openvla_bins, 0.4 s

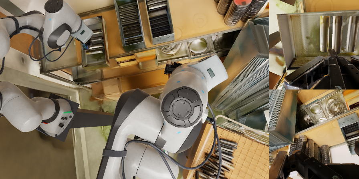R 186 -72 629, 31 -30 90, -93 -30 22, 87. L -232 -244 1010, 16 17 97, -9 -98 18, 0. Camera 1505, -17 -16 -97

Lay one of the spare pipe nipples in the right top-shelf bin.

128 128 128 128 128 128 255 121 138 149 124 132 127 115
